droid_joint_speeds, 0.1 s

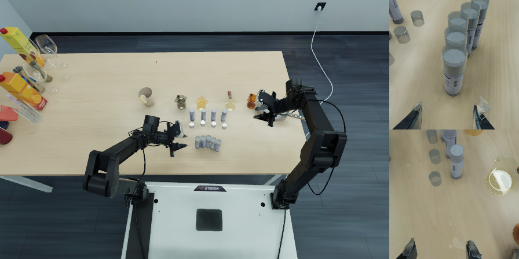R joints -4 98 82 -63 -42 -76, 357 -211 151, 16 66 -74, 97 -24 -1, 43. L joints -14 76 33 -13 50 51, 241 113 83, 16 -84 -52, -98 -20 2, 44. Camera -159 45 957, 47 3 -88, 3 -100 -1

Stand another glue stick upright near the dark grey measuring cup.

[0.00, 0.00, 0.00, 0.00, 0.00, 0.00, 0.50, -0.01, 0.11, -0.09, 0.22, 0.00, 0.00, 0.49]
